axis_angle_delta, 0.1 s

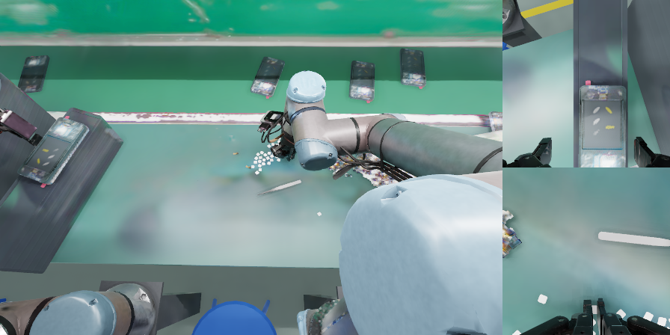R 446 -115 19, 1 0 -100, -45 89 0, 8. L 359 495 263, 0 0 -100, 31 95 0, 88. Camera 71 -16 754, 41 2 -91, 2 -100 -1

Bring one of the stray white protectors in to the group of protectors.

right position: -0.1 -0.1 -0.1; gripper: 2.3
left position: 0.0 0.0 0.0
